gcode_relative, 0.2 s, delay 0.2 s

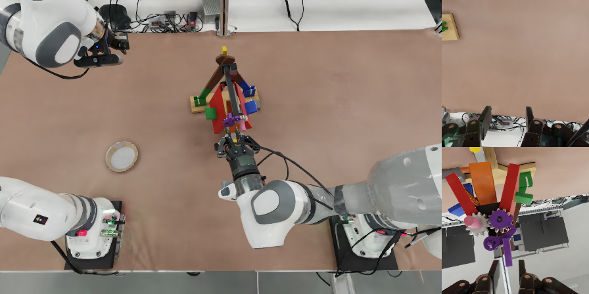R 239 -10 299, 95 22 -22, -19 97 14, 24. L 514 380 359, 43 6 -90, -16 99 -1, 44. Camera -53 19 934, 35 1 -94, 0 -100 -1

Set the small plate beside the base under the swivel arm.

T1 G91 G1 X-0.3 Y0.2 Z0.2
T2 G91 G1 X0.0 Y0.0 Z0.0 A0.0 B0.0 C0.0 S44.6
